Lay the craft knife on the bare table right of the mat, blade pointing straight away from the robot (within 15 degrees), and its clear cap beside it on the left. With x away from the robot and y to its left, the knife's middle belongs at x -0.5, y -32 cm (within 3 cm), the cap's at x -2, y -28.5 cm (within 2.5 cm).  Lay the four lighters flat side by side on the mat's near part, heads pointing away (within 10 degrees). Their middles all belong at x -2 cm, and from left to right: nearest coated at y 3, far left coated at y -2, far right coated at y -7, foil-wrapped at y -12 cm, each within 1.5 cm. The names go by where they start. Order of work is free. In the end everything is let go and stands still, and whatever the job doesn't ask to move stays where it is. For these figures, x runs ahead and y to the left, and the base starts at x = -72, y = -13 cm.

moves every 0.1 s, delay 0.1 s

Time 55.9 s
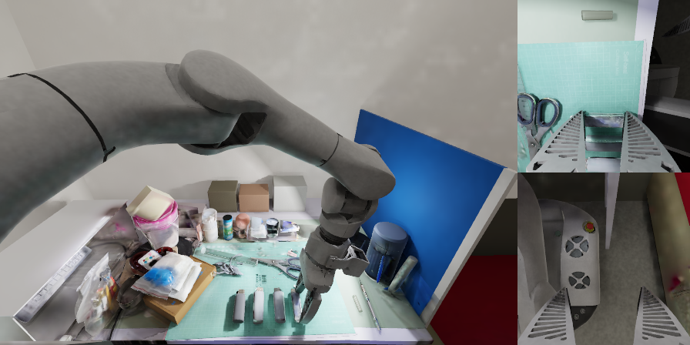C527 R583690286500594534600501497119e563574187 L524639333479598498498498400069e491498313 E500527

L500487500500500500509
L500474500
L492459494
L483450488e482451491
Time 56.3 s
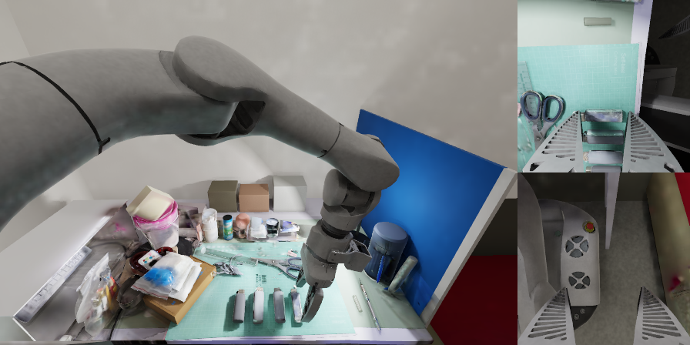C527 R583690286500594534600501497119e563574187 L524632332480598498498497400078e489494312 E500527

L479458490e483452487
L481469494
L488484498
L497494502
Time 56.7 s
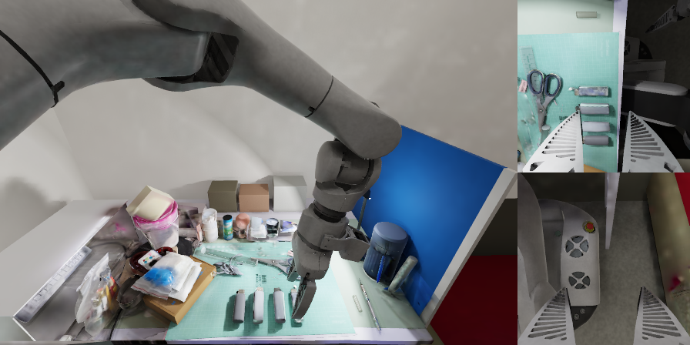C527 R583690286500594534600501497119e563574187 L517618326479598498498497400078e483479309 E500527

L502499501
hold
hold
hold
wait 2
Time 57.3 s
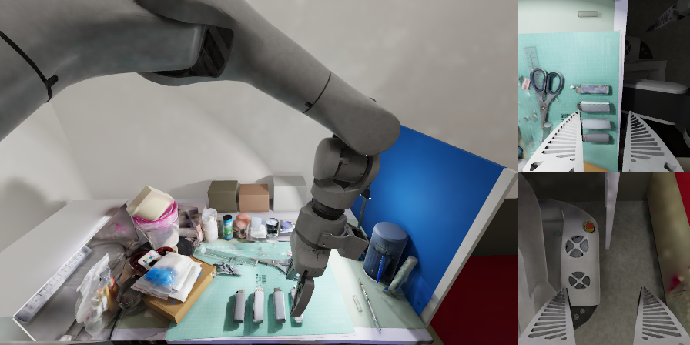C527 R583690286500594534600501497119e563574187 L516617327479598498498498400078e483478309 E500527

hold
hold
hold
hold
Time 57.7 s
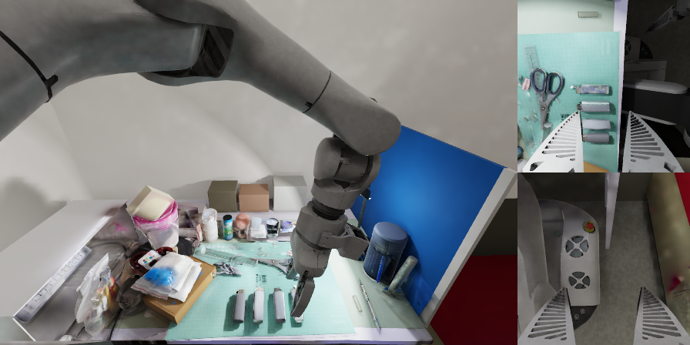C527 R583690286500594534600501497119e563574187 L517617327479598498498498400078e483478309 E500527

hold
hold
hold
hold
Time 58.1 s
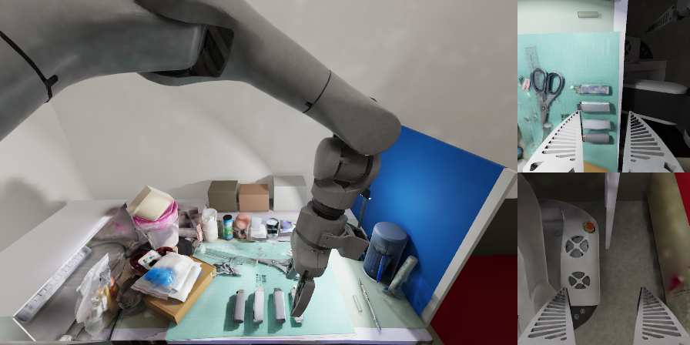C527 R583690286500594534600501497119e563574187 L517617327479598498498498400078e483478309 E500527

hold
hold
hold
hold
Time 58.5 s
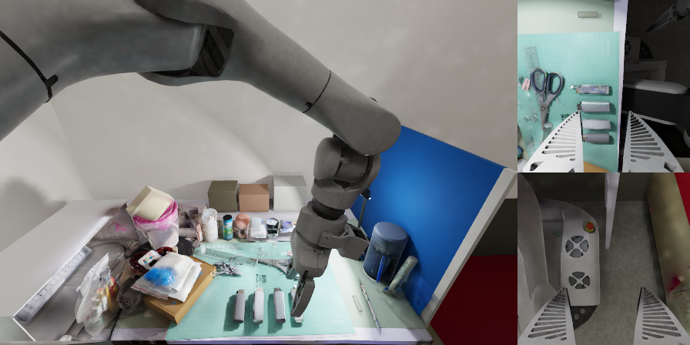C527 R583690286500594534600501497119e563574187 L517617327479598498498498400078e483478309 E500527

done
